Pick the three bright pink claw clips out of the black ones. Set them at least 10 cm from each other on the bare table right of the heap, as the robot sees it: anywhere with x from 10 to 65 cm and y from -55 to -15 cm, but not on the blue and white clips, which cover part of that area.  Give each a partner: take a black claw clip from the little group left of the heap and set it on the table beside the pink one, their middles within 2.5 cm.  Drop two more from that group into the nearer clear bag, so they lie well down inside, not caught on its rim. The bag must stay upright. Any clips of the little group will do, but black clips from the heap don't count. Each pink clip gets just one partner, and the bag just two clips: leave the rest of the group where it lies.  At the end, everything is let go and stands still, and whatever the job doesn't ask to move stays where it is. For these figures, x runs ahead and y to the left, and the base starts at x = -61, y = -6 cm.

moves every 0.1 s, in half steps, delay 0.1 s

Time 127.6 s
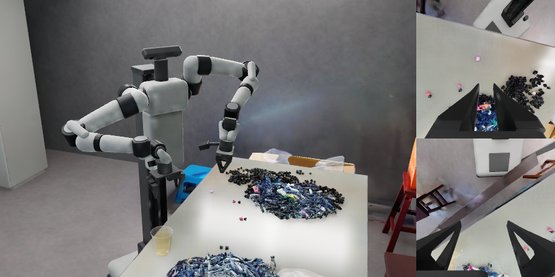C520 R461682598502600505582495557089e376624609 L519677644488599503509498600028e543586721

L632498554501472496500
L631496549499472494500
L627500551501472496500
L624500551500472497500
L626498549498474496500
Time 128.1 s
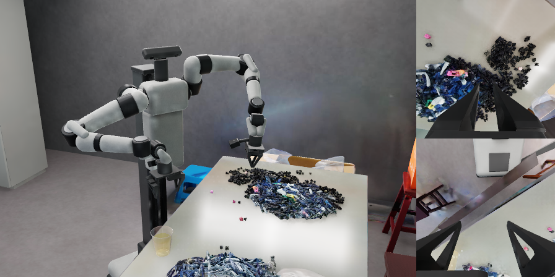C520 R461682598502600505582495557089e376624609 L552677657492600502486497599028e539581732

L624500551498474496500
L624500551498474496500
L623500550500474497500
L623500550501474496500
L621502549501474496500
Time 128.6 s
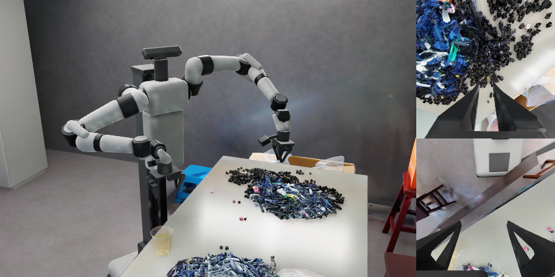C520 R461682598502600505582495557089e376624609 L586676671497600500464499593028e540582733

L616506545500474497500
L610514543500476500500
L606522542500476500500
L576552529500480500500
L548576519500486500500
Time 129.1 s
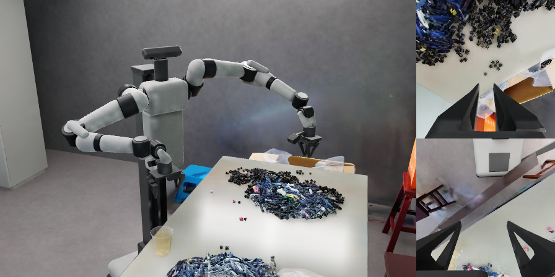C520 R461682598502600505582495557089e376624609 L615678683502600499444501583028e545591727

L515584504
L500574493
L499548492
L502530491
L503514492
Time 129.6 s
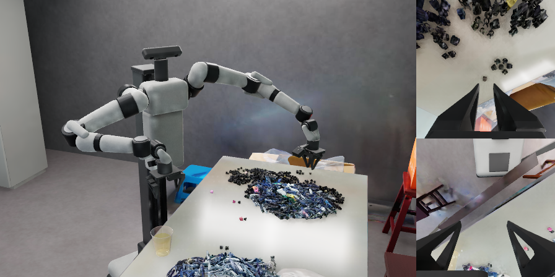C520 R461682598502600505582495557089e376624609 L617693684500600501442499582028e547601721

L502504494
L499502494e501506508
L499500494
L498502496
hold
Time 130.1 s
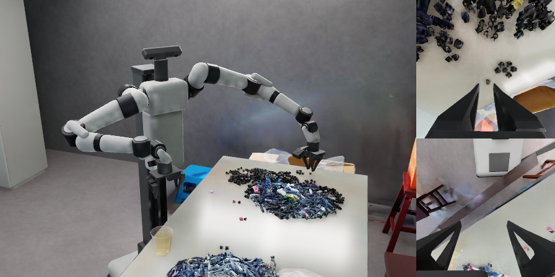C520 R461682598502600505582495557089e376624609 L616694682500600499443501582028e548602721

hold
hold
hold
hold
hold
hold
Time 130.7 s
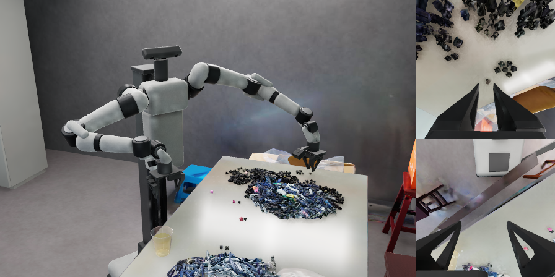C520 R461682598502600505582495557089e376624609 L617694682500600499443501582028e548603721

L500510503
L501518506
L498526506
L498528503
L496522495
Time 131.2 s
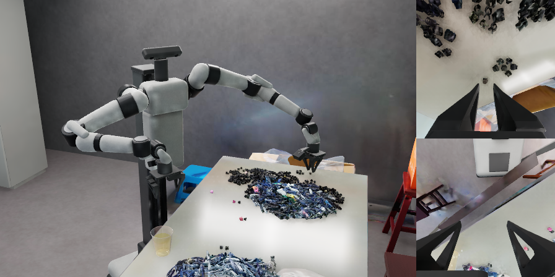C520 R461682598502600505582495557089e376624609 L618697685501600501442500581028e548604720

L496514495
L498506496500502500495
L498502496500502500495
L498500496499500502491
L498500496497500500491
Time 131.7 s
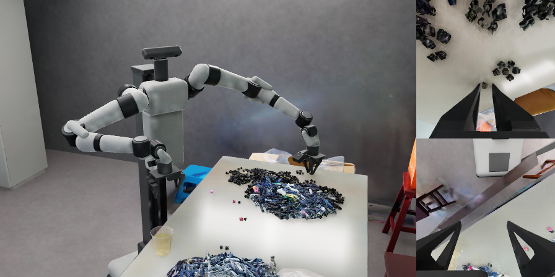C520 R461682598502600505582495557089e376624609 L617699685500600501442500582020e548606720

L498500496497500500491
L498500496500502500493
L498500496500502500494
L498500499500500500495
L498500499499500502495
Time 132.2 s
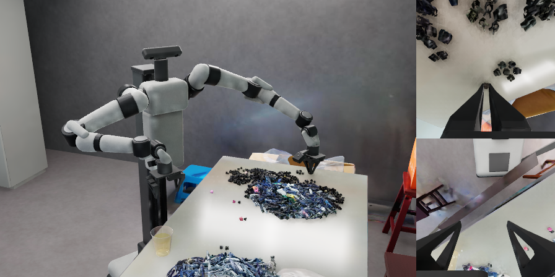C520 R461682598502600505582495557089e376624609 L617699684501600500442500581010e548606720

L499500502500500500495
L498502499500500500506
hold
hold
hold
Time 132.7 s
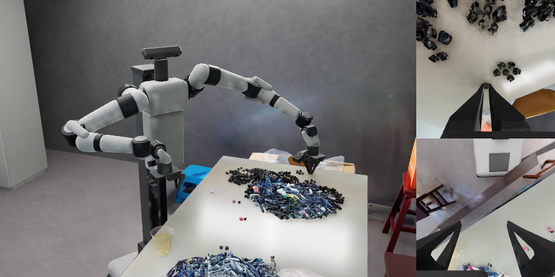C520 R461682598502600505582495557089e376624609 L617699684500600500442500582010e548605720

L500486500500506500500
L500472500500510500500
L498438499500516503500
L502410501500518503500
L472394487500520500500
L439396472500522500500
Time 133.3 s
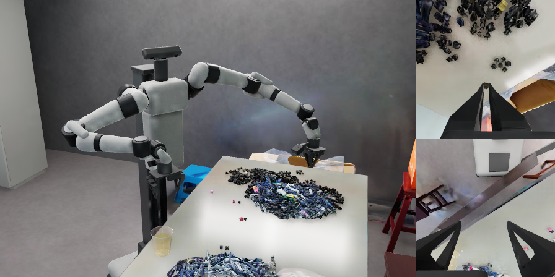C520 R461682598502600505582495557089e376624609 L614685682499600499454500589010e546598723

L405432456500522500500
L393462449500520500500
L378490446500522503500
L379494441499520502500
L381490438498522499500
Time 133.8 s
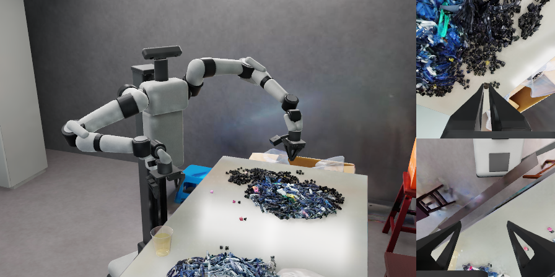C520 R461682598502600505582495557089e376624609 L585678669495600501472498596010e541584732

L383490439498522499500
L384492441500522500500
L380494440499522502500
L377494437499522502500
L374496438500524500500
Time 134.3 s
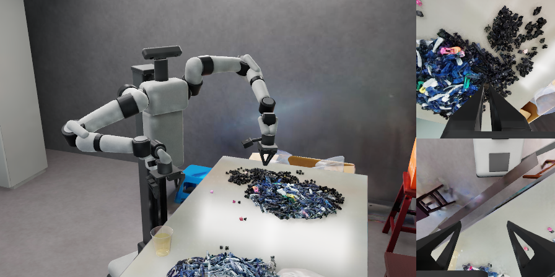C520 R461682598502600505582495557089e376624609 L554677654494600500490500600010e540583731

L374498438500524500500
L374498438500524503500
L380498440500524503500e523540450
L385500443500524500500e522544441
L398522453500522503500
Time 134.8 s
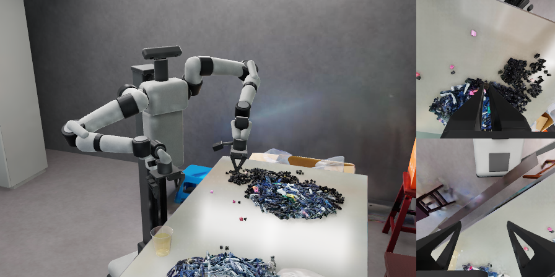C520 R461682598502600505582495557089e376624609 L524676639493600500510500599010e544589721

L410538460500522503500
L438558476503518502500
L466570485502516501500
L488568493502516501500
L494562501502516501500
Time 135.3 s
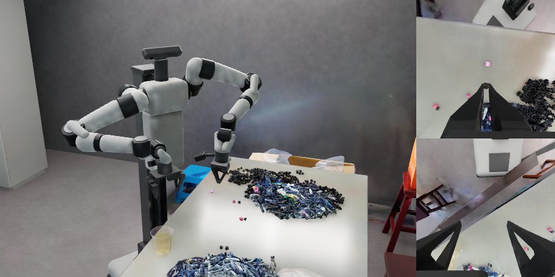C520 R461682598502600505582495557089e376624609 L510690633492600503526499597010e546601709

L497544498499514502500
L496534499499514502500
L493524502499508502500
L490518503
L489510504
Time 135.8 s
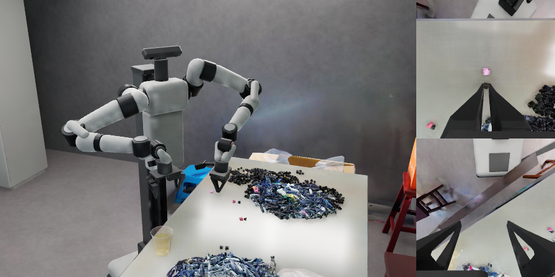C520 R461682598502600505582495557089e376624609 L509697633491600503534500594010e546606707

L489506504
L493504502
L493502500
L494500498500500500522
L496498499500500500522
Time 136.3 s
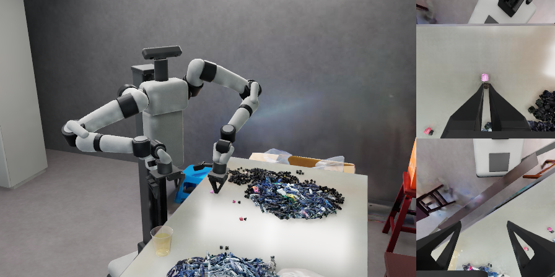C520 R461682598502600505582495557089e376624609 L508699634491600503534500594016e546606707

L497500500500500500514
hold
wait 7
L500486500
L501474498
L502444497
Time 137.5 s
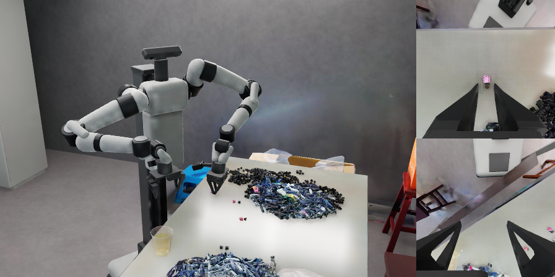C520 R461682598502600505582495557089e376624609 L506697634490599502535501594030e546605707

L510422500
L512416494
L512428494
L508452499
L508466499
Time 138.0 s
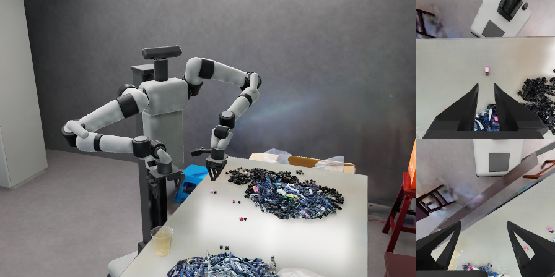C520 R461682598502600505582495557089e376624609 L506681634490599503535501594030e546597710

L508482499
L507490498
L504494498
L504494498
L504494498
